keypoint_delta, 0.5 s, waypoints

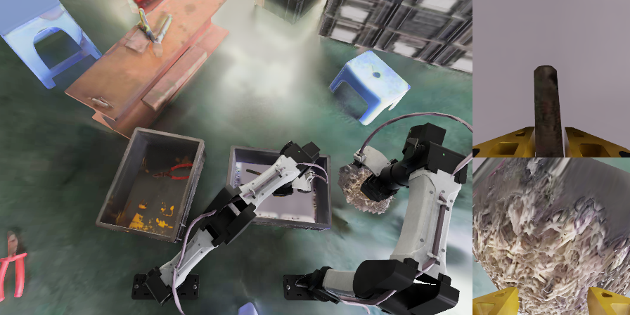R 392 670 204, 4 99 12, 76 -11 65, 42. L 157 859 245, -6 100 -5, -3 -5 -100, 16. Camera 877, 1 92 39, 100 -1 0

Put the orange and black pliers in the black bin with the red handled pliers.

R500500500532495527468505473 L489420492527503536523498503
